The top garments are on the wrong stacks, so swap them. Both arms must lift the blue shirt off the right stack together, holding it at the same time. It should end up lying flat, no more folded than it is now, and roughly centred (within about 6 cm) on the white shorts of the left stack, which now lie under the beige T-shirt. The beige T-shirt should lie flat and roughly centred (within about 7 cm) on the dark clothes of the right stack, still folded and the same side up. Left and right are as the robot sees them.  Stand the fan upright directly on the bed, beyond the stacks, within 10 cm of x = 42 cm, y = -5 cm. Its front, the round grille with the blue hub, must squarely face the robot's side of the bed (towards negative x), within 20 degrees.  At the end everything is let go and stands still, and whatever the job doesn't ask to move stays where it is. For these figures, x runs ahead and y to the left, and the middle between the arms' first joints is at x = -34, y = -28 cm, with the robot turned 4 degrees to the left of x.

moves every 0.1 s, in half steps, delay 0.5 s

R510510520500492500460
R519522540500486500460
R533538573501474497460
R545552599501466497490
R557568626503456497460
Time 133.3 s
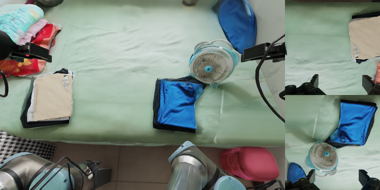C562 R586574319504586551400503502088 L414581326502589545400501501087

R565580647503448497472
R572588661503444497487
R576590670503440497489
R577592674503438497494
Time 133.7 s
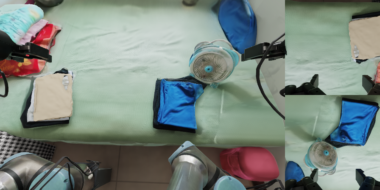C562 R588576324501586551400503497071 L414581326502589545400501501087

R580594675503438497500
R580596677503438497500
R580596677503438497500
R580598677505438496500
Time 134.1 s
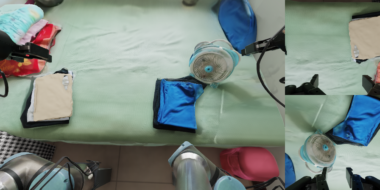C562 R596585340492585551403504477039 L414581326502589545400501501087

R580598677505438496500
R574592667503440497500
R571588657503444497500
R561576635503452497500
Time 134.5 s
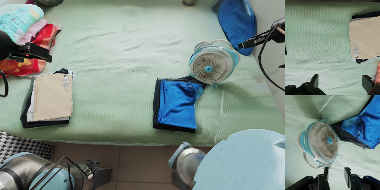C562 R605596361480585548412506453036 L414581326502589545400501501087

R552566617501458497500
R536546580501470497500
R521530552502482499500
R510518528500490500500
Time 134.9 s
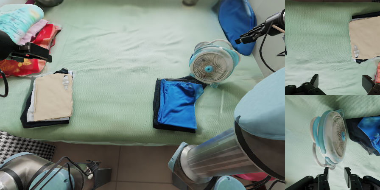C562 R615607382469585543427508432036 L414581326502589545400501501087

R506508515
R503504508
R501502504
hold
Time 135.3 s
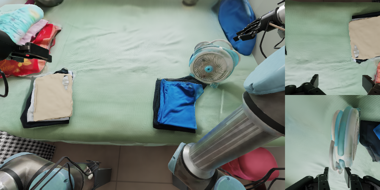C562 R622615396463585538440510420036 L414581326502589545400501501087

hold
hold
hold
hold
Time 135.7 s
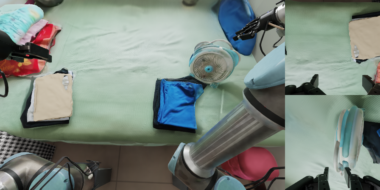C562 R623616399462585537443510419036 L414581326502589545400501501087

R490516508500498500500
R482534515
R475552524500496500500
R471566530500494500500
R471566530
R472562527
R475554524
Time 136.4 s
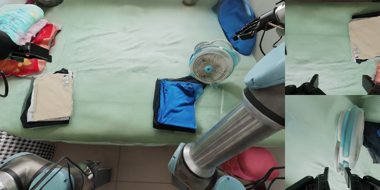C562 R623616399462585537443509418036 L414581326502589545400501501087

R479546518
R484538514
R487530511
R492520507
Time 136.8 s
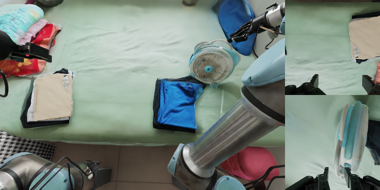C562 R619623403461585536445510417036 L414581326502589545400501501087

R495514504
R498508501
R500506500
R500504500
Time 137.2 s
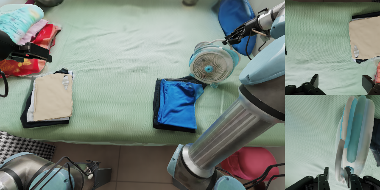C562 R617629405461585536445510417036 L414581326502589545400501501087

hold
hold
R500502500500500500464
R500502500500500500464
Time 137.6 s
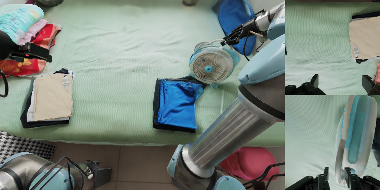C562 R616630406461585536445510417036 L414581326502589545400501501087

R500500500500498500464
hold
R500500500500498500473
R500498500500500500486
R500498500500500500486
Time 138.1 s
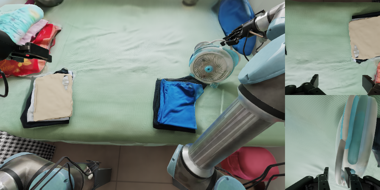C562 R616631406461585536445510417036 L414581326502589545400501501087

R500498500500500500486
hold
hold
hold
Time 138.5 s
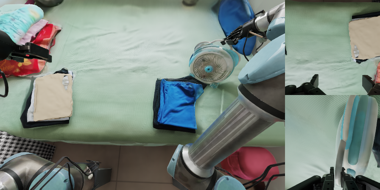C562 R616631406461585535446510417014 L414581326502589545400501501087

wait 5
R498474505
R495448510
R488416515500498500490
R482390520
R448380526500494500490
R417380531500490500490
R369406531500486500490
R332432530500482500490
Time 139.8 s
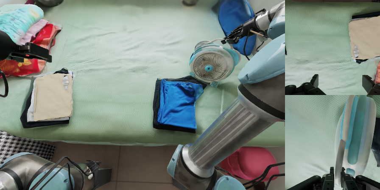C562 R616629406461585535446509416014 L414581326502589545400501501087

R306456529500482500490
R291470528502480499490
R283480525502480499490
R280486522502480499490
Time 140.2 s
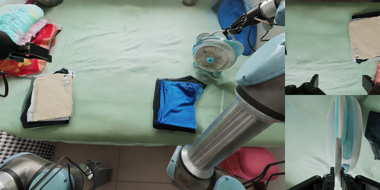C562 R611616410460585534448509415013 L414581326502589545400501501087

R277494514500480500490
R278500510500480500490
R279504503500480500490
R281508496500480500490
